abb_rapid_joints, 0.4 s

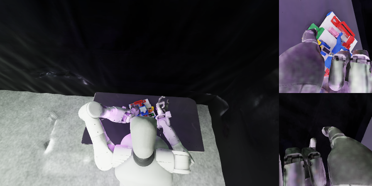R joints 17 -25 62 113 91 16 8, 518 -185 303, 80 -57 19, -48 -80 -37, 27, tips -39 -76 199, -35 -110 197, -18 -75 99, 1 -78 91, 19 -87 80. L joints 130 -29 -60 118 -133 14 -23, 449 112 162, 66 31 -69, 42 -91 0, 80, tips -55 52 200, -55 146 200, -17 75 101, 3 76 93, 21 82 84. Camera -86 36 1324, 53 2 -85, 8 -100 2
T_ROB_R: MoveAbsJ [16.9,-24.6,62.0,112.7,91.2,15.7,7.6], vmax, fine, tool0;
T_ROB_R: g_MoveTo 27.4;
T_ROB_R: Set_thumb [-39.3,-76.5,198.9];
T_ROB_R: Set_index [-35.4,-109.8,196.9];
T_ROB_R: Set_middle [-17.6,-74.7,98.9];
T_ROB_R: Set_ring [1.1,-78.3,90.5];
T_ROB_R: Set_little [19.3,-86.8,80.1];
T_ROB_L: MoveAbsJ [130.3,-29.0,-60.5,118.1,-132.8,13.8,-22.9], vmax, fine, tool0;
T_ROB_L: g_MoveTo 80.3;
T_ROB_L: Set_thumb [-55.3,52.1,199.7];
T_ROB_L: Set_index [-55.5,145.7,200.1];
T_ROB_L: Set_middle [-16.6,74.8,100.8];
T_ROB_L: Set_ring [2.8,75.5,92.7];
T_ROB_L: Set_little [20.6,82.5,84.1];

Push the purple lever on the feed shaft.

T_ROB_R: MoveAbsJ [12.6,-21.4,65.0,113.1,109.1,13.7,7.4], vmax, fine, tool0;
T_ROB_R: g_MoveTo 29.7;
T_ROB_R: Set_thumb [-39.1,-76.9,198.7];
T_ROB_R: Set_index [-35.1,-109.0,196.6];
T_ROB_L: g_MoveTo 83.0;
T_ROB_L: Set_thumb [-55.2,52.5,199.7];
T_ROB_L: Set_index [-55.3,145.3,200.1];
